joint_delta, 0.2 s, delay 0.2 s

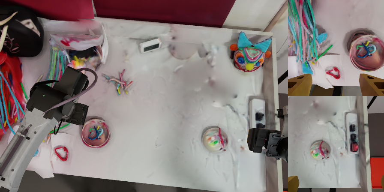R joints -13 77 97 -84 -5 -10, 274 -355 307, 44 -1 -90, -2 -100 0, 94. L joints -19 98 93 -81 -10 -11, 314 232 190, 13 14 -98, -12 -98 -16, 56. Camera 134 -20 1061, 28 3 -96, 9 -100 0

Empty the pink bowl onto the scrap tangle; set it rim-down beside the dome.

L282650476518332280477
